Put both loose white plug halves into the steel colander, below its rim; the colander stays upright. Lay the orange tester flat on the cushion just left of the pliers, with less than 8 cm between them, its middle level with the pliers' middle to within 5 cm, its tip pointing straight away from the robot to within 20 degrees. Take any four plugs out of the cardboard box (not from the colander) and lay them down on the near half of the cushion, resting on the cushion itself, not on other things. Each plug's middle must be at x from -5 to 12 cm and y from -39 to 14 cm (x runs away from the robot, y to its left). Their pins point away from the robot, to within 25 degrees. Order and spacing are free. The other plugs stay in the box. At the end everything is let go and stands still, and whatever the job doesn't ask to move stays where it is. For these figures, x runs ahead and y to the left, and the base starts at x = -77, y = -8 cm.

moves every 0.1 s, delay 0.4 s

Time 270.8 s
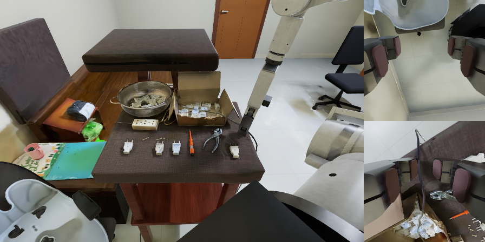C540 R559622377492600500446495416039e620485321 L342636261504600496599495490102e336592220 E465540

hold
hold
hold
hold
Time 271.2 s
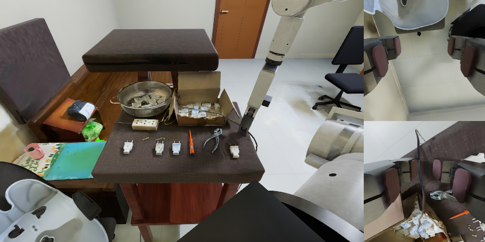C540 R559622377492600500446495416041e620485321 L342636261504600496599495490102e336592220 E465540

hold
hold
hold
hold
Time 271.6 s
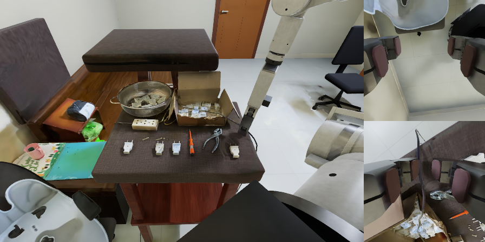C540 R559622377492600500446495416039e620485321 L342636261504600496599495490102e336592220 E465540

hold
hold
hold
hold
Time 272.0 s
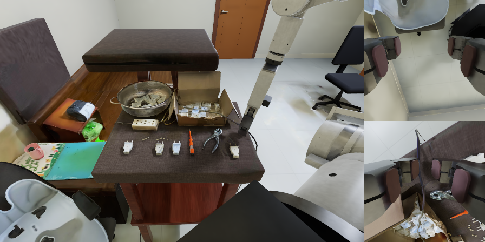C540 R559622377492600500446495416036e620485321 L342636261504600496599495490102e336592220 E465540

hold
hold
hold
hold
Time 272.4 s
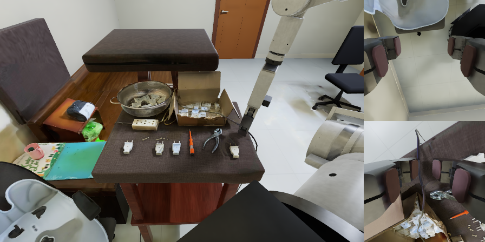C540 R559622377492600500446495416036e620485321 L342636261504600496599495490102e336592220 E465540

hold
hold
hold
hold
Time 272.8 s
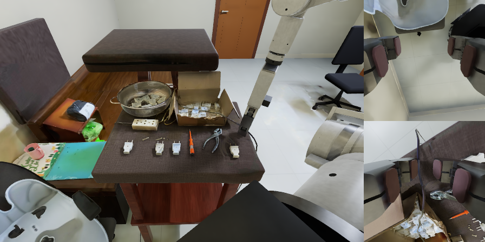C540 R559622377492600500446495416039e620485321 L342636261504600496599495490102e336592220 E465540

hold
hold
hold
hold
